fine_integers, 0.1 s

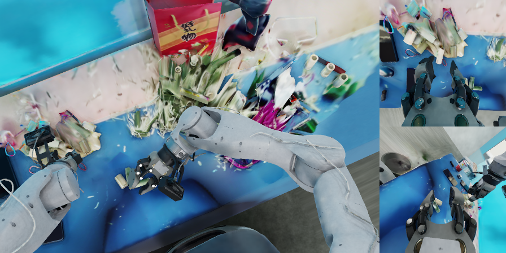R 351 95 138, -31 91 -27, 66 41 63, 37. L 517 246 113, 50 0 -87, 0 -100 0, 36. Camera 226 -12 1148, 22 -10 -97, -40 -91 0
35131,9481,13803,-5443,-20005,-13088,3733,51708,24635,11259,30354,23,8073,3571

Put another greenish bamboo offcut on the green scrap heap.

35333,10065,13610,-4923,-20976,-12400,3592,51690,24630,11255,30350,18,8075,3704
